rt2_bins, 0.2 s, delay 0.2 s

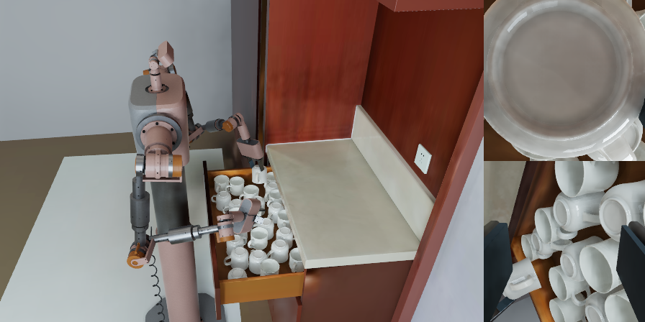R 380 -215 231, 58 60 -55, -42 -36 -83, 43. L 438 192 191, 31 -10 -95, 54 -80 26, 65. Camera 111 -1554 1440, 12 82 -56, 99 -14 0

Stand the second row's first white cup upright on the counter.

0 129 132 128 135 132 127 117 128 122 129 119 126 127 124
